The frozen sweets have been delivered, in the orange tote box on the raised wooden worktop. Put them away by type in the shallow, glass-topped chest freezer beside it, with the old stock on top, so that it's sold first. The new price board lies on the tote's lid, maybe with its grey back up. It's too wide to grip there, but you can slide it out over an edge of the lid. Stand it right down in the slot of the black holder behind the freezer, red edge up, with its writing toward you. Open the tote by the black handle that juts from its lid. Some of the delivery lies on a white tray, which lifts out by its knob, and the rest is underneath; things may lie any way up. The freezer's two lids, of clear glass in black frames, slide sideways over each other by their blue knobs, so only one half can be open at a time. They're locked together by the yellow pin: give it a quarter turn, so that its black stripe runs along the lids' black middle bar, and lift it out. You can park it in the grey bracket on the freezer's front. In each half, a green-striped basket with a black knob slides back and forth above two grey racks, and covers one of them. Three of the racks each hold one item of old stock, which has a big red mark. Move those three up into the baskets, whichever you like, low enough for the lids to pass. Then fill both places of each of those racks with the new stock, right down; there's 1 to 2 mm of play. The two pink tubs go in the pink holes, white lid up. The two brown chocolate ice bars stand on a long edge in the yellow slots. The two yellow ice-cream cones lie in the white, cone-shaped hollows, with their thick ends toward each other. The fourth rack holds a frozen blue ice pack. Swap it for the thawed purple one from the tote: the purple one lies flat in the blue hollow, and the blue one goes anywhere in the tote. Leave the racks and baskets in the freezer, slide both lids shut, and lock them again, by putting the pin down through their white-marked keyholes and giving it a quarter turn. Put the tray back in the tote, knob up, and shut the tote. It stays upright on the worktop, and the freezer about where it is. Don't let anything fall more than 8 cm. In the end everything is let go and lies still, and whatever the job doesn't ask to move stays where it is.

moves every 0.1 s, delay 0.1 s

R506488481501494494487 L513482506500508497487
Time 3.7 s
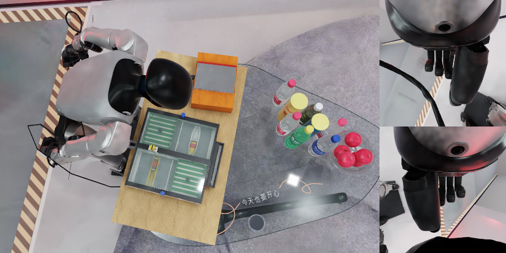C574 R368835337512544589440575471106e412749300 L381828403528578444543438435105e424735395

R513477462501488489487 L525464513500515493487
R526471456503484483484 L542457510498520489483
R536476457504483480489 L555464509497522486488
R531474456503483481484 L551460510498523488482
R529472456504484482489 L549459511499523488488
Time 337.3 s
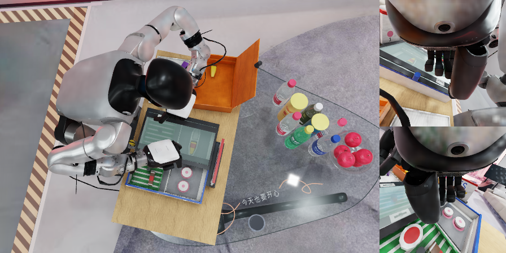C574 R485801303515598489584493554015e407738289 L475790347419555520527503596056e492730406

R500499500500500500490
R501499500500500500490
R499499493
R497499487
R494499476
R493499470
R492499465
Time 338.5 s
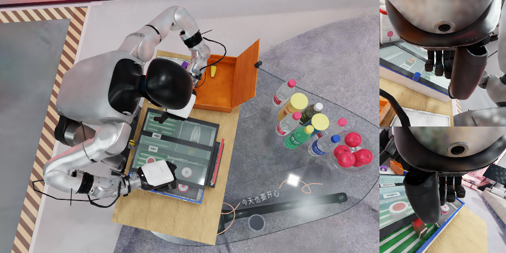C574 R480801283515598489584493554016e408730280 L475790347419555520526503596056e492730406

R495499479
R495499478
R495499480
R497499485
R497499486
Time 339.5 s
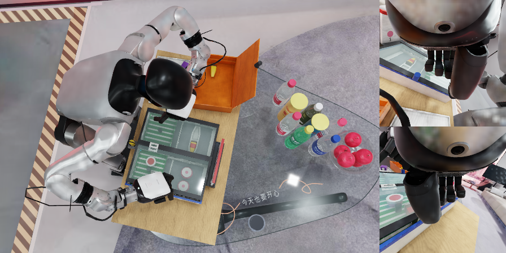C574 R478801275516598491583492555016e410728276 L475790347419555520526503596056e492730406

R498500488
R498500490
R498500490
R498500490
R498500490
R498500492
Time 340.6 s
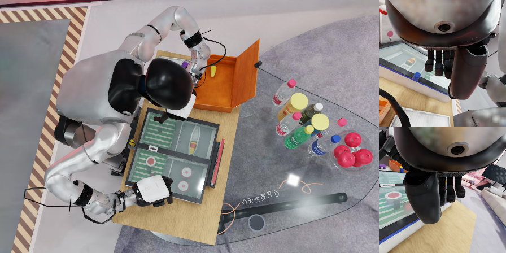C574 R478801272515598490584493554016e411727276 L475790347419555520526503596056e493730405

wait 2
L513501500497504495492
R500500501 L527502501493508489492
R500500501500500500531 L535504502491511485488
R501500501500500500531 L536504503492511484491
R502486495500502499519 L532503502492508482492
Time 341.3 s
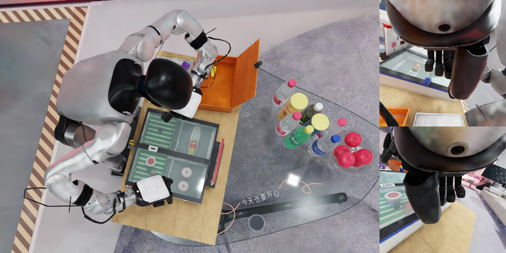C574 R477801271515598489584494553031e410726277 L485790347431568523538507592045e494731404

R504472492500505498507 L530502501492504480494
R508467485498510496505 L523501498492499480495
R514470481496513494505 L519499496493497481500
R513478484497511494505 L515498495495497484500
R509488492498505496505 L514497491494495483500
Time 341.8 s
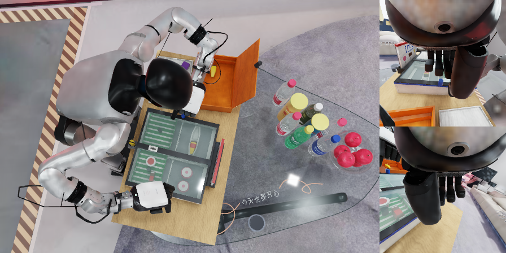C574 R479791263516597481592492539033e408722279 L492791348450585517540506591037e490730407

R505495500500501498505 L512497491493492482500
R503498503501499499505 L513497491492490479500
R503498504501498499505 L515494486491490478500
R502499504501498499505 L514497486491491479500
R502499504501498499505 L513499487492491480500
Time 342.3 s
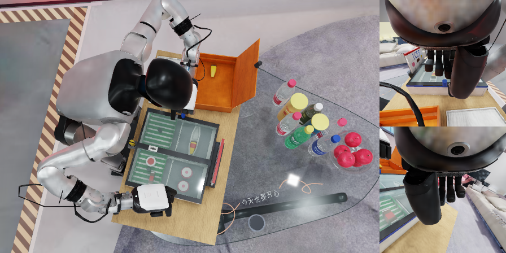C574 R480789262517597481592491537033e407722280 L493792347469595504528505596037e482724414

R502500503500499500505 L511501490494495485500
R501500502500499500505 L511501493496498490500
R501500502500499500505 L507506496498500495500
R501500501500500500505 L501511499
R501500500500500500505 L500511501
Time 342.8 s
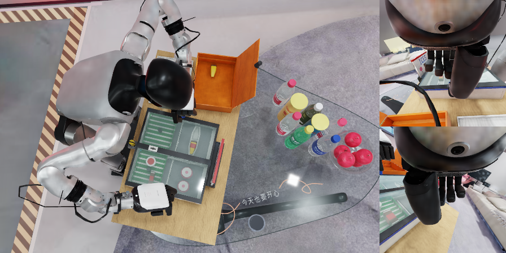C574 R480789263517597481592491538033e407722280 L496794344482598497524507597037e479724415

R500500500500500500505 L499509501
R500500500500500500505 L498509501
R500500500500500500505 L498510500
R500500500500500500505 L498510500
R500500500500500500505 L498510501
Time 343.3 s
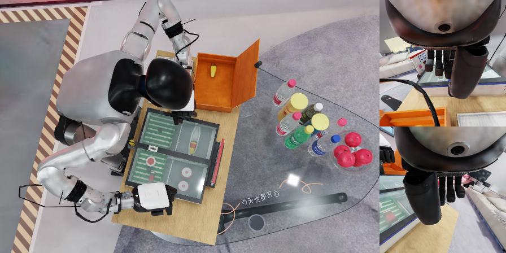C574 R480789263517597481592491538033e408722280 L496797344482598498524507597037e478728415

R500500500500500500505 L498506501
R500500500500500500505 L498504500
R500500500500500500505 L497501499
R500500500500500500505 L498501500
R500500500500500500505 L498501500
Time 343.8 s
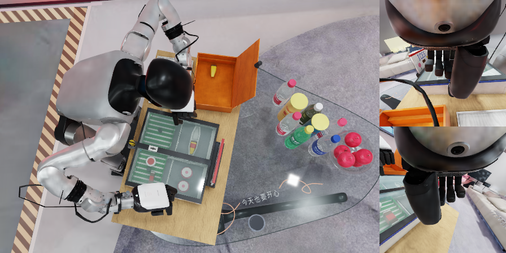C574 R480789263517597481592491538033e408722280 L496799345482598498524507597037e478729415

R500500500500500500505 L498501500
R500500500500500500505 L498501500
R500500500500500500505 L498501500
R500500500500500500505
hold
hold
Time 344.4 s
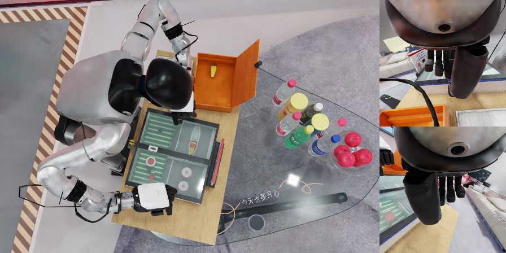C574 R480789263517597481592491538033e408722280 L496799345482598498524506597037e478729415

L499500499500500500466
L499500499500500500466
L500500500500500500490
L500500500500500500489
L500500500500500500489
L498499493
L496499486
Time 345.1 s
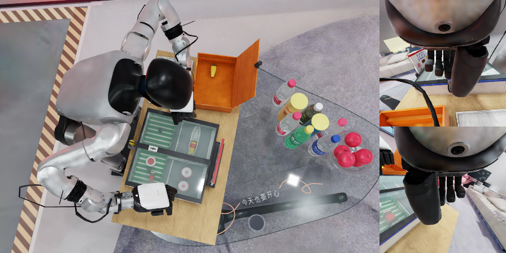C574 R480789263517597481592491538033e408722280 L496799344483598498524506597015e478731414

L494499475
L492499468
L491499465
L491499464
L491499464
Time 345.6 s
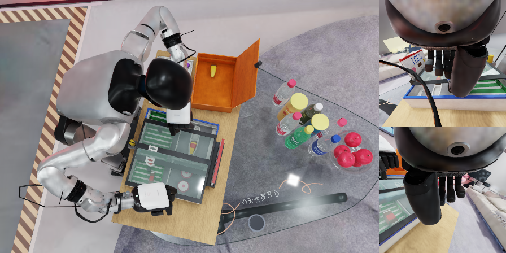C574 R480789263517597481592491538033e408722280 L492799331482598498524506597016e479739410

L492499466
L495499478
L495498480
L495499482
L496500482
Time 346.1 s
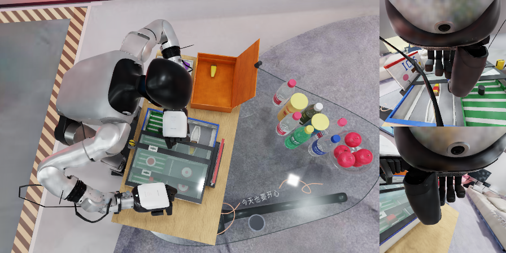C574 R480789263517597481592491538034e408722280 L490799320482598498524506597016e479748404

L497499484
L498500490
L499500492
L498499491
L498500490
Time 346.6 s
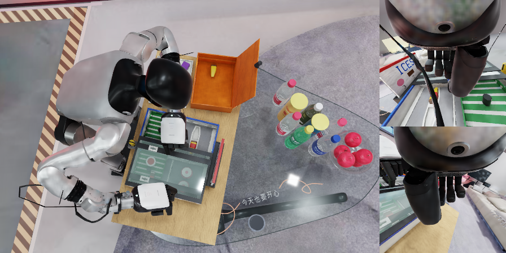C574 R480789263517597481592491538034e408722280 L489799315482598498524506597016e480751400

L498500490
L498500490
L499500493
L499500496
hold
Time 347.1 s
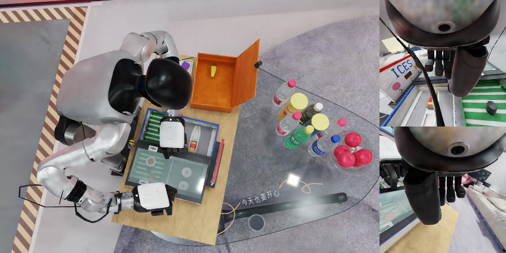C574 R480789263517597481592491538034e408722280 L488799312482598498524506597016e480753397

hold
hold
hold
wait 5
L501500500501500500530
L501500500501500500530
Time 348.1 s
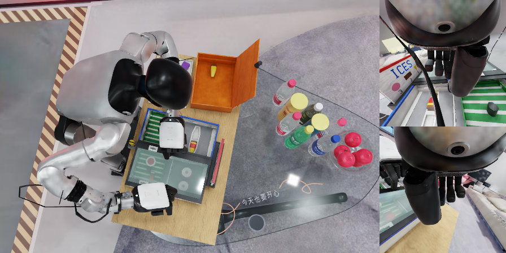C574 R480789263517597481592491538034e408722280 L488799312483599498525506597017e480753397

L501500500500500500518
L500500501500500501507
L499500501500500501505
L499500500500500501506
L499500500500500500506
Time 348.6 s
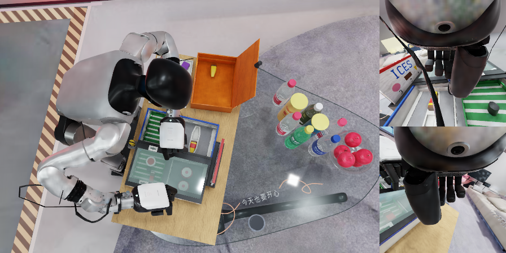C574 R480789263517597481592491538034e408722280 L488799312483599499525505597031e481753397

L499487500500500500505
L500474500500500500505
L500463499498499503505
L502461499496497505500
L503474503495494511500
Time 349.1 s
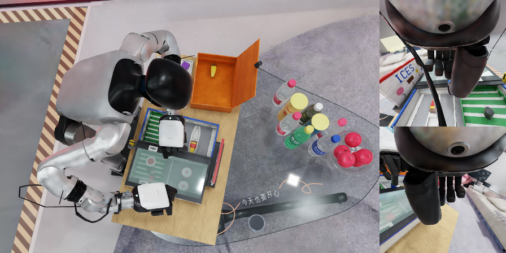C574 R480789263517597481592491538034e408722280 L488790313480598499524506597032e482751398

L504484504494492516500
L506494506494491520500
L506499506493490521500
L507502508494489521500
L508502506493489520500
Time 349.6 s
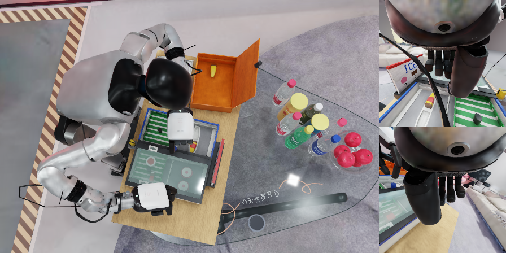C574 R480789263517597481592491538034e408722280 L490789317454588489507516598032e482748402

L509502506494488519500
L510502506494486518500
L511501506495484516500
L512501505496482515500
L514501504498480512500
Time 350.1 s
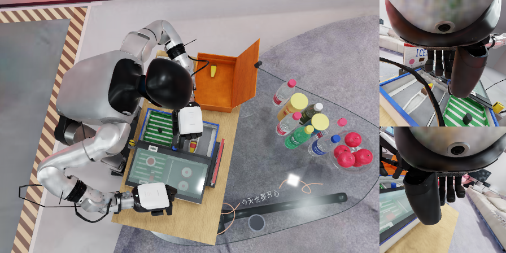C574 R480789263517597481592491538034e408722280 L492792320435571473482521596032e478747405

L516500503499478510500
L517499500500477507500
L516497498500477505500
L517497498502476502500e476510498
L517497499504476501500e475512495
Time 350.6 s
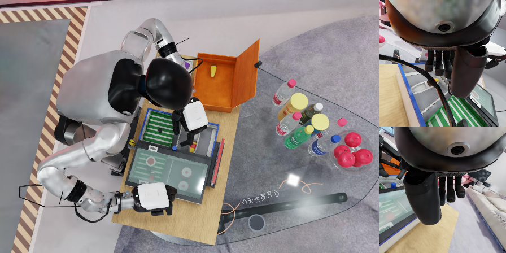C574 R480789263517597481592491538034e408722280 L496795322438563453449513585032e471749406

L518498500506477499500
L518499501507477498500
L511499502505485498500
L509500502505486498500
L508499501506485498500
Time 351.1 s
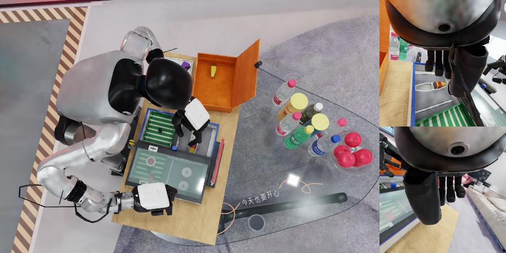C574 R480789263517597481592491538034e408722280 L502795322453566441426507567032e462755401

L507499500505487498500
L508498501506486497500
L509497500506484497500
L509497499505486497500
L507496501503493497500
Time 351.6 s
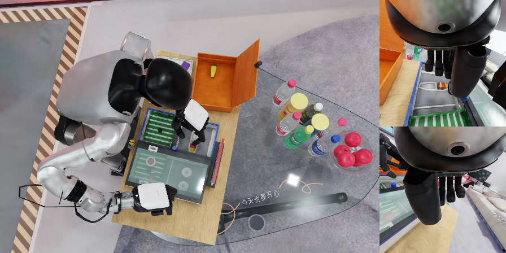C574 R480789263517597481592491538034e408722280 L504795322467570436412502548032e459760393

L503498502502498497500
L501497500
L501497500
L501497499
L501497499
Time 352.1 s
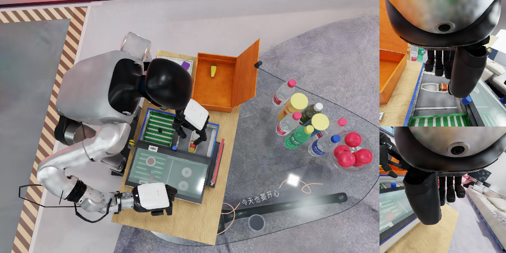C574 R480789263517597481592491538034e408722280 L505795323469572438412502547033e458761391

L501497499
L500498499
hold
hold
hold
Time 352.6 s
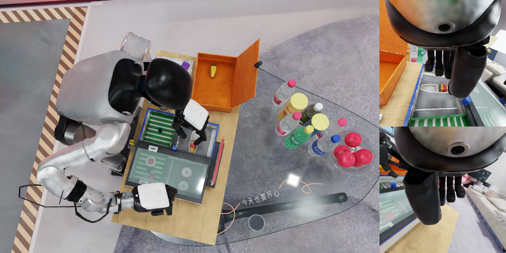C574 R480789263517597481592491538034e408722280 L505794322470572438412504547033e458761389

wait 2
L504501499502493500500
L507502498505485500500
L509507500509480499500
L508513503511480499500
L506525503513487497500
L503537503514493496500
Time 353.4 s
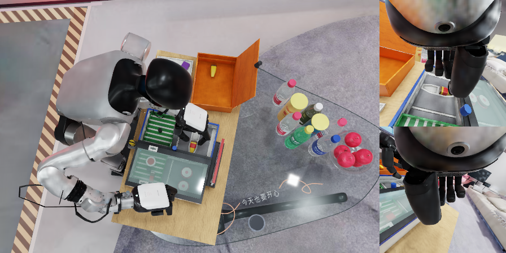C574 R480789263517597481592491538034e408722280 L508797322487577438403501522033e455764377

L501536501512498496500
L498523498507500498500
L498511500503501500500
L499510499503502499500
L498515497504503498500
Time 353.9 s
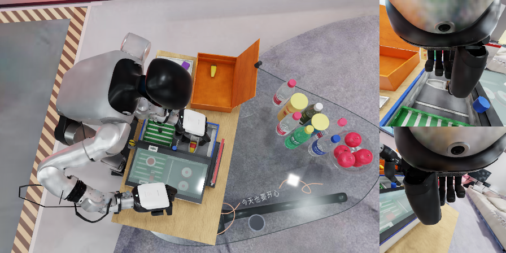C574 R480789263517597481592491538034e408722280 L509806322491584446402503520033e453764372

L498521498505503497500
L497522497505503498500
L496515497503503499500
L496508497502502500500
L496505498501502501463
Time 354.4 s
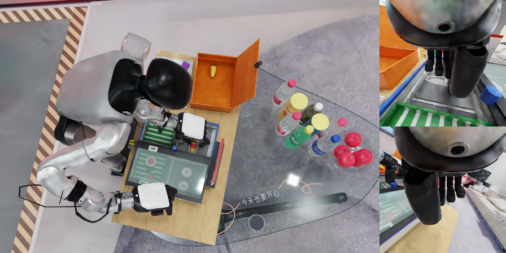C574 R480789263517597481592491538034e408722280 L509811322494587451403506522033e452763371

L496505499501502502463
L496502498501502501484
L495503499501502502484
L495503499501502501484
L496491499
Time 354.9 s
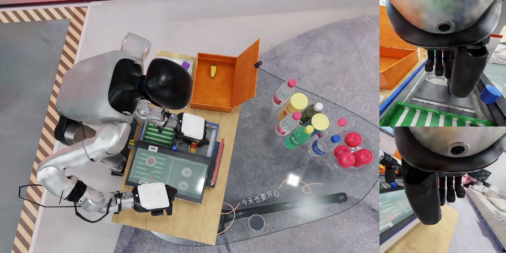C574 R480789263517597481592491538034e408722280 L509811322494587451403506522021e452763372

L496479499
L489472505496504505490
L484469510491506507490
L479473513485507510490
L474479512483507513490
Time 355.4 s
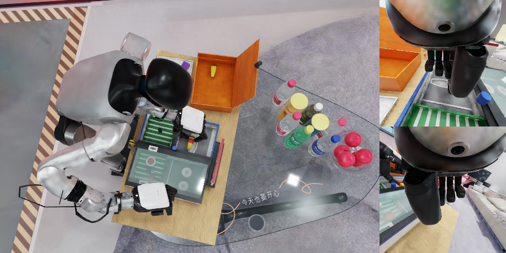C574 R480789263517597481592491538034e408722280 L505803328485583446403500526021e453762381

L471483515482508514490
L471482514481509513490
L471480514483511509490
L471478513485511505490
L474479513487511502490
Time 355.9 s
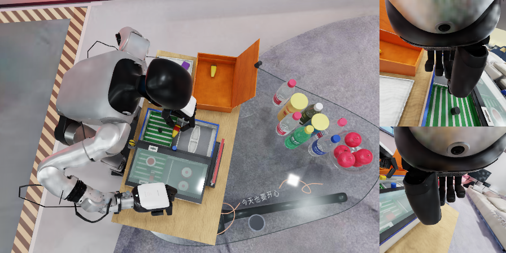C574 R480789263517597481592491538035e408722280 L491798338463565434409489540021e448749403

L475479513492512496490
L474479513496513490490e488449522
L482484508498510490490e488464511
L484487507501510487490
L482490511504512484490
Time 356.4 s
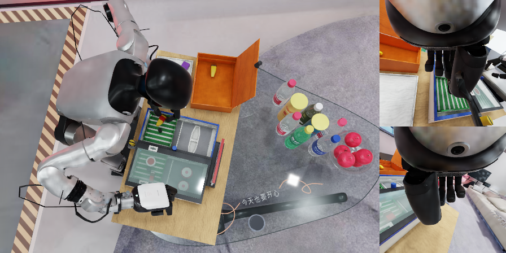C574 R480789263517597481592491538035e408722280 L481791343460566437416501554021e443729415

L475496514507513484490
L476499510508513484490
L486510503508508489490
L492519499508504495490
L496526496507502499490
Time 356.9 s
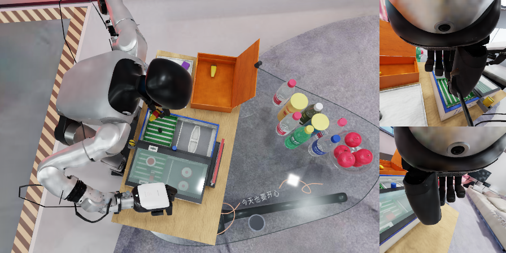C574 R480789263517597481592491538035e408722280 L476790345470581450425513565021e439724414

L493529497508502501490
L492521499506501502490e490513490
L491519500505501503490
L492517500505501502490
L494518499505501502490
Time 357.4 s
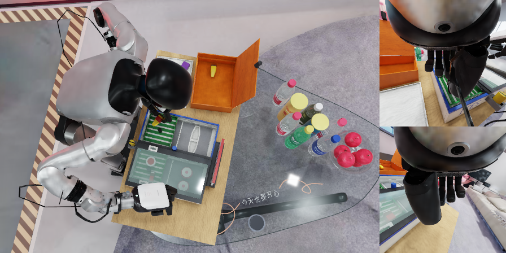C574 R480789263517597481592491538035e408722280 L477798344471585456426510567021e435732409

L492514500504501502490
L491512500503501503490
L491511500503501503490
L492512499503501503490
L493512499503501502490
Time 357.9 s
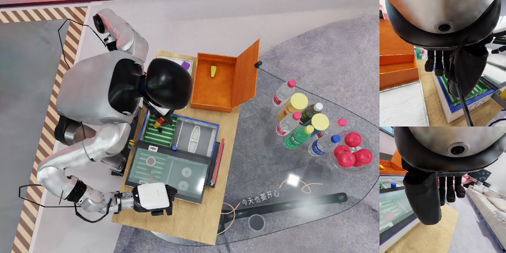C574 R480789263517597481592491538035e408722280 L478802343472587460426508567021e434736407

L492513500503501503490
L491510500502501503490
L491507501502501503490
L491505501501500503490
L491505501501500503490
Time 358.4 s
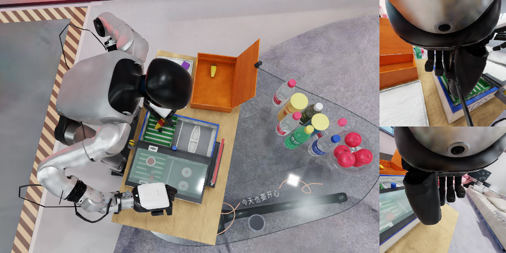C574 R480789263517597481592491538035e408722280 L478804342473588461427507568021e434738405

L491504501501500504490
L491504502501501504490
L491504501501501503490
L492504501500500503490
L493504501
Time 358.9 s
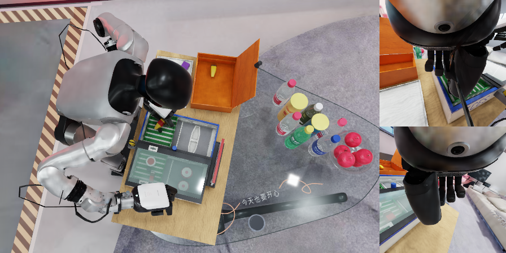C574 R480789263517597481592491538035e408722280 L478804342473588461426507567021e434738405

L494503502
L495503502
L495503502
L496503502
L496503502
L497503502
L497502502
L497502502
L497502502
L497502502
L497502502
L498502501
L498502502
L498502502
L498502501
L498502501
L498502501
L498502501
L498502501
L498502501
L498502501
R510497510500496497500 L498502501501500501528
R520493521500492494500 L498502501501500501528
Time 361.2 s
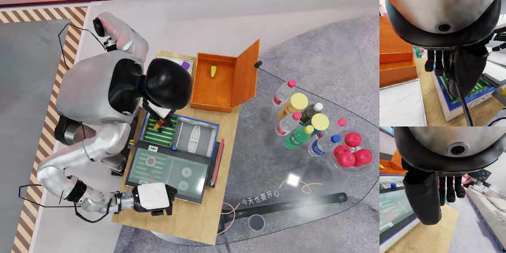C574 R481789263518597482592490539035e408723279 L477804342472587460426507567022e434738406

R526491527499489493500 L499502501501500501517
R527491529499488493500 L506487498496500499507
R528492530499488493500 L506478499493499500505
R527492530500489493500 L508471498491499500500
R527492531500489493500 L510468496489497500500
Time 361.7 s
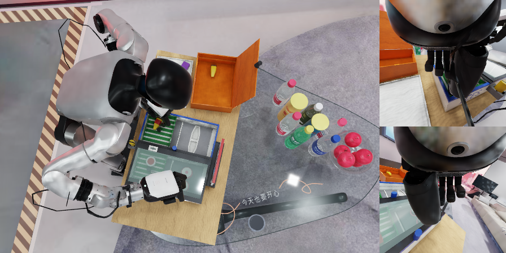C574 R493785275532593485582480553035e410728277 L473803344465585460427502568036e435734408

R526491532500488493500 L513467496489497499500
R526491531500489493500 L516467498489495498500
R525492532500489492500 L519475504491491497500
R525491533501489492500 L521482510493486496500
R523492533501489492500 L523488514496484496500
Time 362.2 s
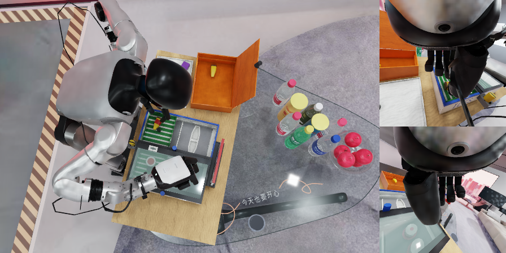C574 R505781288545589491570471566035e416735273 L474794347465578448421505561036e436727412

R523491534501490492500 L524491517497484495500
R524491534501490492500 L525494518498483495500
R523492536501489492500 L523496520499483495500e487495493
R523492535501489492500 L521498521501483496500e486496491
R522493534501490492500 L520498522501484496500
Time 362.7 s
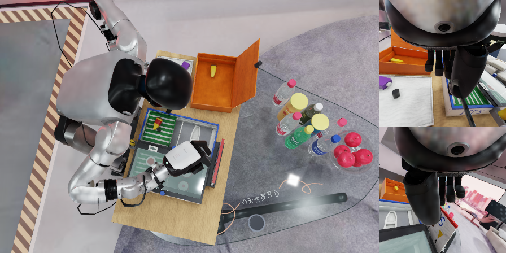C574 R517776302557582501555461574035e425743270 L479794355478578441409505541036e433723411

R521494534500490492500 L520498521501485495500
R513496522500493495500 L518499528503482496496
R504500511499496498500 L517499533504479496500
R499500505 L514499537506477497500
R500497505 L513499539507477497500
